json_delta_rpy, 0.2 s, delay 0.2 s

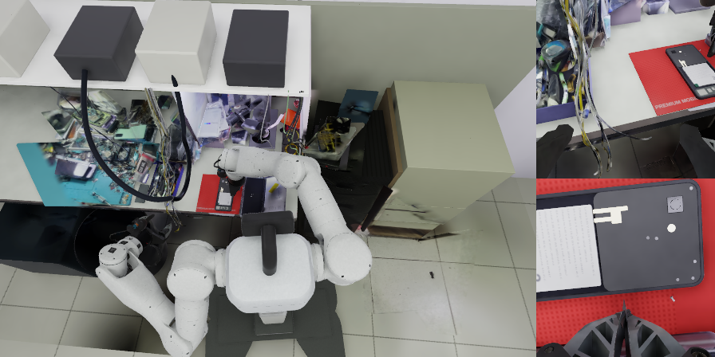R 437 133 23, 2 9 -100, 97 -26 0, 1. L 260 410 154, 76 -30 -58, -38 -92 -2, 82. Camera -175 -7 1257, 47 0 -88, -5 -100 -2

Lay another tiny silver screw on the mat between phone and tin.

{"right": {"position": {"x": 0.5, "y": 0.4, "z": -3.2}, "grip": 0.00}}
